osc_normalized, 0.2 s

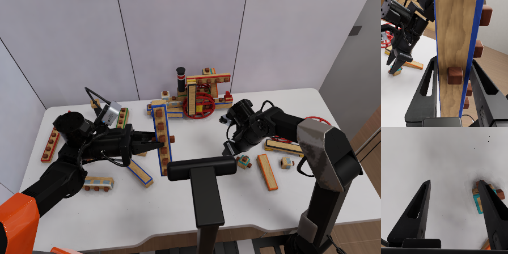R 297 -144 80, 25 27 -93, 44 -89 -14, 51. L 193 77 326, -1 -100 2, -92 2 39, 32. Camera -175 45 830, 62 -7 -78, -11 -99 0

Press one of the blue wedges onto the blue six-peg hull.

[0.114, 0.347, -0.002, 0.148, -0.171, 0.224, -0.06, -0.003, -0.001, 0.005, 0.000, 0.000, 0.000, 1.00]
